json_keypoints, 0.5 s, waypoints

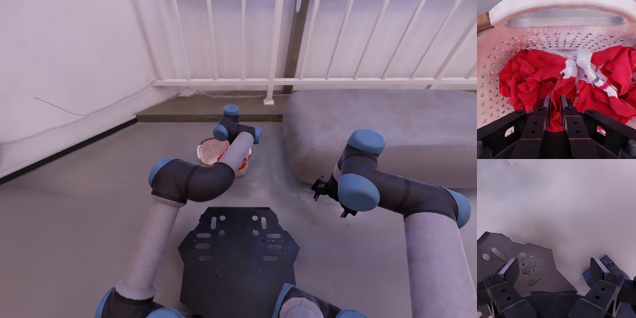R 330 -250 375, -2 2 -100, -68 -74 0, 85. L 848 92 122, 0 -1 -100, -99 -11 0, 11. Camera -42 44 1002, 69 1 -73, 1 -100 -1
{"right": {"points": [332.4, -252.0, 495.1, 365.4, -211.4, 375.1, 294.5, -288.7, 375.2]}, "left": {"points": [847.9, 93.1, 241.8, 832.4, 90.7, 121.8, 862.9, 93.9, 121.7]}}

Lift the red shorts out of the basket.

{"right": {"points": [332.3, -252.0, 495.0, 365.3, -211.3, 375.0, 294.4, -288.7, 375.1]}, "left": {"points": [852.6, 92.6, 286.0, 842.4, 90.9, 166.0, 862.3, 93.0, 166.0]}}
